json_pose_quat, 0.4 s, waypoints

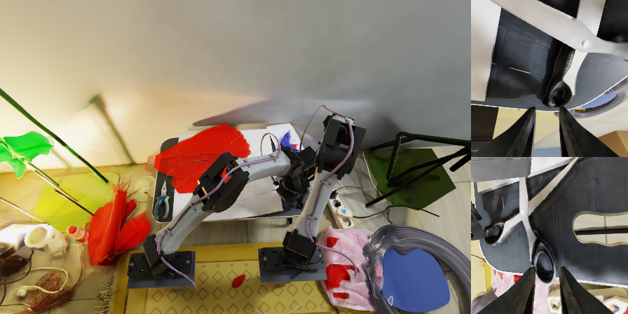R 295 -317 33, -34 40 -85, 92 -5 -40, 22. L 196 -260 31, -25 -29 -92, 49 -86 14, 21. Camera -180 -35 902, 56 -1 -83, -4 -100 -2
{"right": {"position": [0.295, -0.317, 0.033], "rotation": [0.276, -0.726, -0.630, -0.002], "gripper": 0.022}, "left": {"position": [0.196, -0.260, 0.031], "rotation": [0.112, 0.951, 0.241, -0.161], "gripper": 0.021}}

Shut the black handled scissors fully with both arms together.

{"right": {"position": [0.296, -0.318, 0.019], "rotation": [0.275, -0.725, -0.632, -0.003]}, "left": {"position": [0.197, -0.262, 0.019], "rotation": [0.113, 0.950, 0.244, -0.160]}}
